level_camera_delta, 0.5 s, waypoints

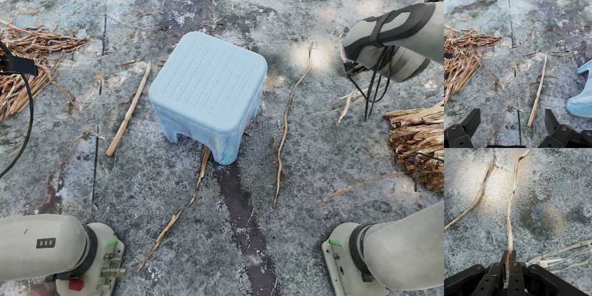R 434 782 550, -5 97 23, 98 1 19, 7. L -436 481 347, 0 88 48, 100 0 0, 88. Camera 877, 0 94 34, 100 0 0

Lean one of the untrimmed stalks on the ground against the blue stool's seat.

R350406545453527540493
